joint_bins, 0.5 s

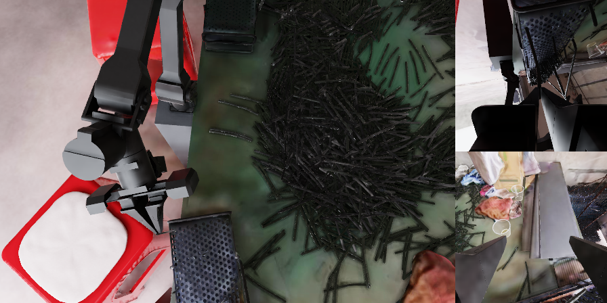R joints -1 70 73 -44 0 0, 352 -335 267, 75 -2 -66, -2 -100 1, 86. L joints -98 62 50 -24 -25 178, 28 -8 213, 32 -78 -54, 95 23 23, 1. Camera 153 -1 747, -2 26 -97, 100 9 0

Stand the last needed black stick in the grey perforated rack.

128 128 128 128 128 128 255 127 126 118 138 129 129 0
